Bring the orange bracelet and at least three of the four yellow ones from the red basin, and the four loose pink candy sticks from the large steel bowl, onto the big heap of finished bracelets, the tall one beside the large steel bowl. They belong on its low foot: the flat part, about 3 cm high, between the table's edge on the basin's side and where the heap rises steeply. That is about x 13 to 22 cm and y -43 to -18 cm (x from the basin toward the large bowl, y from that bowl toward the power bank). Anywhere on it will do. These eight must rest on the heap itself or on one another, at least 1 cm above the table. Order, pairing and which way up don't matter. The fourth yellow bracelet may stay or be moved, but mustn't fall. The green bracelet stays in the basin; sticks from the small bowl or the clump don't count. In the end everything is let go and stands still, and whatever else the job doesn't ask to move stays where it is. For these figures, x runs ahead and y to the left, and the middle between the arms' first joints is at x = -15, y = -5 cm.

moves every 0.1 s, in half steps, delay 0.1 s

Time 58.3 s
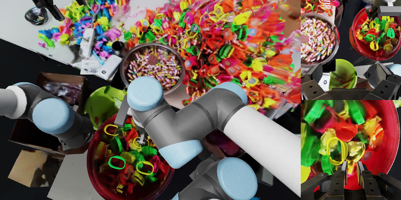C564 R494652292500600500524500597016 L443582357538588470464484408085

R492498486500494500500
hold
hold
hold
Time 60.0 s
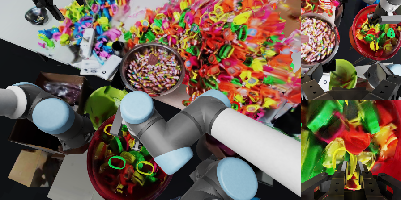C564 R490662289499600500522500597016 L443582357538588470464484408085

R502506499499502498484
R502504499499502498484
R502502499499502498484
R502498499500500500494
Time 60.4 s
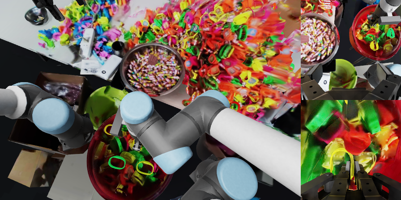C564 R490663289500600500523500597006 L443582357538588470464484408085

R502476499500500500494
R500454500500500500494
R508434507500504500494
R516432513500510500494
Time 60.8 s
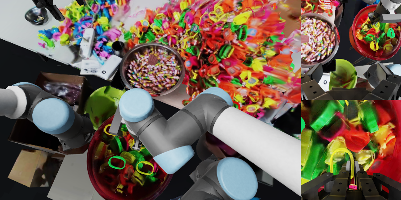C564 R490658289500600500523500597005 L443582357538588470464484408085

R535430531503522500494
R548430544503532500494
R537454534503526500494
R515478516501512502494
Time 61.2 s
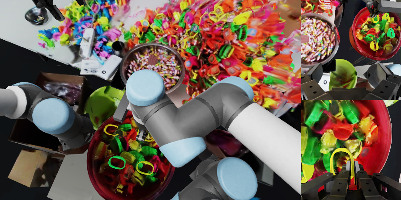C564 R496645294500600501536499593005 L443582357538588470464484408085

hold
hold
hold
hold
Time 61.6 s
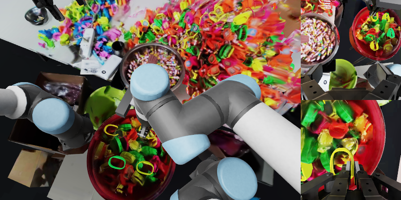C564 R497644295499600501538499592005 L443582357538588470464484408085

R505502506500504500494
R513508523500512500494
R527516547500524500494
R545526572501538502494
R563534588502550503494
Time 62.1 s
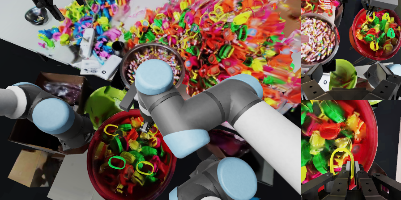C564 R500645301499600502547499588005 L443582357538588470464484408085

R583540598502560503494
R604542601502566503494
R623546599502572503494
R636548591502576503494
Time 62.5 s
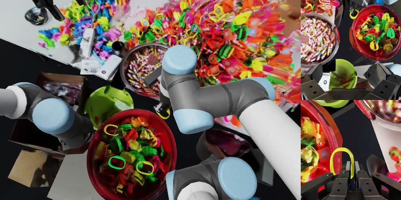C564 R516652319498600504576499565005 L443582357538588470464484408085

R648550576502578503494
R655548560502576503494
R657546543504574502494
R651542525504570502494
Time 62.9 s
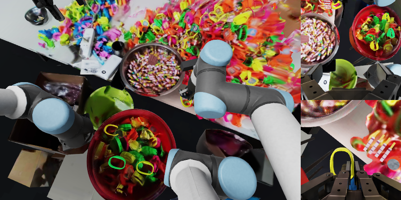C564 R543661332499600507598499521005 L443582357538588470464484408085

R638538510503564500494
R621534498503556500494
R600528494501546502494
R575522491501536502494
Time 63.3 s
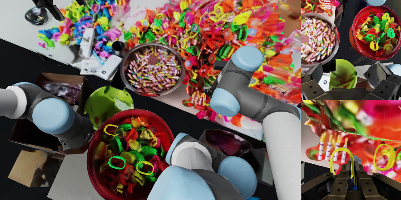C564 R568667335502600509598499482005 L443582357538588470464484408085

R545514492501522502494
R519508495500510500494
R503504498
hold
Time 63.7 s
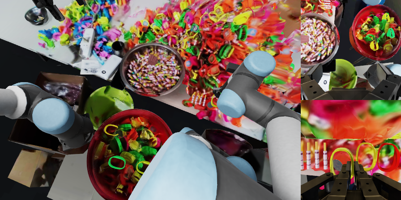C564 R575669334503599510595500469005 L443582357538588470464484408085

hold
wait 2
R502510506
R506520513
R504518512
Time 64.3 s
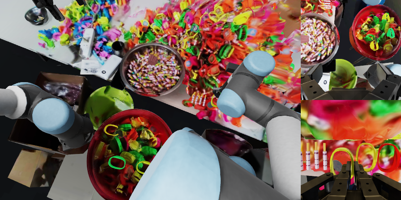C564 R576670334503599509595500469005 L443582357538588470464484408085

R499520506
R497522500
R497522500
R500514500
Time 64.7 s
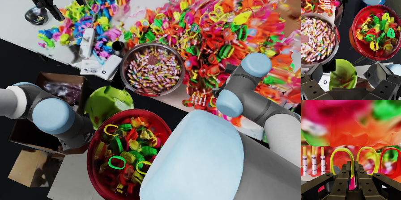C564 R576674335503600509595500469005 L443582357538588470464484408085

R500506500500500500514
R500502500500500500511
R499498498500500500511
hold
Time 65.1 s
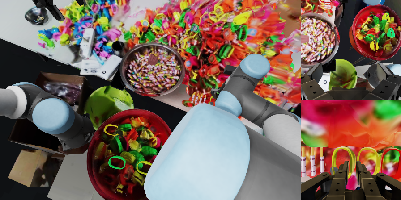C564 R576675335503600509595500469015 L443582357538588470464484408085

R500476500
R500454500
R494442499500498500500
R489450496500494500500
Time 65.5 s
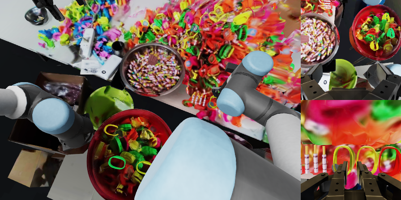C564 R576670335503600509595500469016 L443582357538588470464484408085

R473450491500488500500
R460446488500482500500
R468462492502486499500
R486482498502494499500
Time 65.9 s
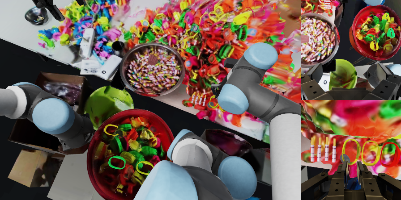C564 R571661333502600509597500476016 L443582357538588470464484408085

hold
hold
hold
hold
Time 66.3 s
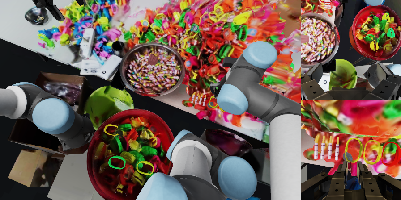C564 R570660333502600510597500477016 L443582357538588470464484408085

R495498504500498500500
R483496508500490500500
R463494514497482500500
R441492519497472500500
R421492522497464500500
R401490523497456500500
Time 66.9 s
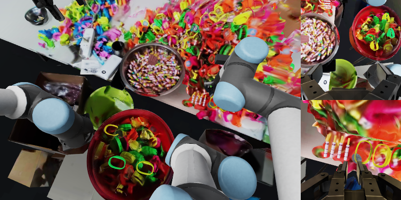C564 R562659336501600509599499490016 L443582357538588470464484408085

R384488521497450500500
R366486515497446500500
R353488505497440500500
R340490492496438498500
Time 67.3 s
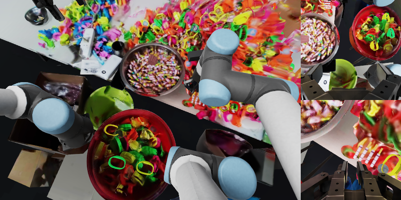C564 R540657339499600507598499522016 L443582357538588470464484408085

R333492477496434498500
R328492461496434498500
R328492445496434498500
R331494430495436497500
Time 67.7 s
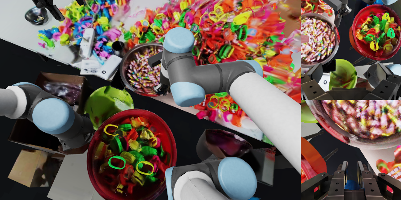C564 R510655335498600504581499559016 L443582357538588470464484408085

R341496417495438497500
R354500407498440497500
R369500403499446498500
R386502402499452498500
